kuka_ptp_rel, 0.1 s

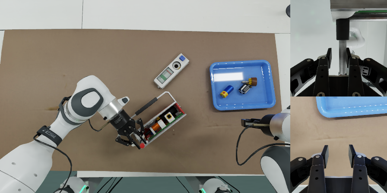R joints 4 -28 -7 -141 -5 115 1, 411 -437 204, 5 0 -100, -1 -100 0, 38. L joints -27 13 -3 -116 -61 81 -43, 316 10 194, -74 -63 -24, 64 -77 2, 30. Camera 440 -9 867, 11 1 -99, 1 -100 0

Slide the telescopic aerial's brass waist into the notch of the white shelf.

R: PTP_REL {A1 -0.23, A2 0.81, A3 0.51, A4 -0.39, A5 -0.33, A6 1.76, A7 2.03}
R: GRIP(38.6)
L: PTP_REL {A1 0.06, A2 0.11, A3 -0.02, A4 0.08, A5 -0.04, A6 -0.09, A7 -0.08}
L: GRIP(30.3)
